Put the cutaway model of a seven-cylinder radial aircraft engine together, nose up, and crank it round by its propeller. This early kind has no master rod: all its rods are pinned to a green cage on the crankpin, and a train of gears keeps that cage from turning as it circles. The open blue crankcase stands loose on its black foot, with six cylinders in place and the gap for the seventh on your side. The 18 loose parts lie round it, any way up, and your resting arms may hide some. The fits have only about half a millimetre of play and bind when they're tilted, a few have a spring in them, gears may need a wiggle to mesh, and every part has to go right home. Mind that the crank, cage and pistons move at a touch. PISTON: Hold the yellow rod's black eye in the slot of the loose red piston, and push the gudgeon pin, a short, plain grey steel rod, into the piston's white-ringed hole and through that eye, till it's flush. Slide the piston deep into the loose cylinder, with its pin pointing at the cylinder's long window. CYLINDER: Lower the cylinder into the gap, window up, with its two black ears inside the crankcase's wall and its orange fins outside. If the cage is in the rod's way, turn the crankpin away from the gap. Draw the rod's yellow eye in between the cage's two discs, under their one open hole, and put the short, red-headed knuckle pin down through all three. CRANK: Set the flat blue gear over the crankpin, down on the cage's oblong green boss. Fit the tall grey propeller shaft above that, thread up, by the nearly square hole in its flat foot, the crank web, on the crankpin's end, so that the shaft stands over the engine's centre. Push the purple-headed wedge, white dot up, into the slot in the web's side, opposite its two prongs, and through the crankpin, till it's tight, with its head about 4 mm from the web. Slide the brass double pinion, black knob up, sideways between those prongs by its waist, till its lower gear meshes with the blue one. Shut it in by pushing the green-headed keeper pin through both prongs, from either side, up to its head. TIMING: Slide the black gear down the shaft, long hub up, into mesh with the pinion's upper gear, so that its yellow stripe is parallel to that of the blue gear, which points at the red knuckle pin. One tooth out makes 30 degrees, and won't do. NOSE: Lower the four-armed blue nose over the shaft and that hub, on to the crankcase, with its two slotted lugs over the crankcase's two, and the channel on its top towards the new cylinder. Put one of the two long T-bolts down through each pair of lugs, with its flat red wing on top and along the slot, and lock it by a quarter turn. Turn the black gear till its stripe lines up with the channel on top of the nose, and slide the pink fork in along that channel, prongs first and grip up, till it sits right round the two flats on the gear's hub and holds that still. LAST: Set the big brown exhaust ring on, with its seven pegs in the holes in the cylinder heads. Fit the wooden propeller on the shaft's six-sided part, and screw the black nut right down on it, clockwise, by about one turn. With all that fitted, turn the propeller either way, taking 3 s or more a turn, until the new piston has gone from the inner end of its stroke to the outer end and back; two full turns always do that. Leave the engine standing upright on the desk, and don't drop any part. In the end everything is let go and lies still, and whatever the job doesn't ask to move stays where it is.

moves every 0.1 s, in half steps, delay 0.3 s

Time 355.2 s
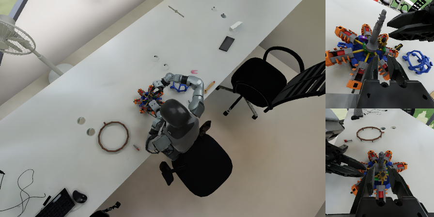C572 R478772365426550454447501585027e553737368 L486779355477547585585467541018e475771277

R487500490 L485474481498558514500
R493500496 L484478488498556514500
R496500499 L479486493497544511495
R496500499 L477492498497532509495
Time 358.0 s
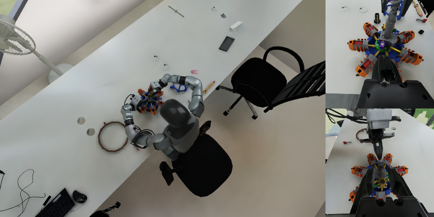C572 R474771363427550454447501585027e551737368 L463785355557562554570498429000e455748288

hold
hold
hold
R499502499 L503500503
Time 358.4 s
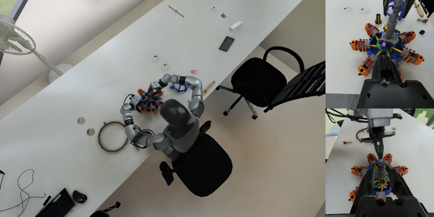C572 R474771363427550454447501585027e551737368 L462784356557561555570499429000e455747288

R497504497 L504502504
R494506494 L506504506
R493506496 L507506507
R494506497 L507508507
R496504499 L506508506
L507508504
L507508504
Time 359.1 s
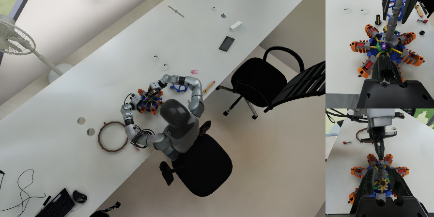C572 R473772362427550454447501585027e550737368 L463784357557561555570499429000e455748289

L509510505
L509510505
L507510504
L506510503
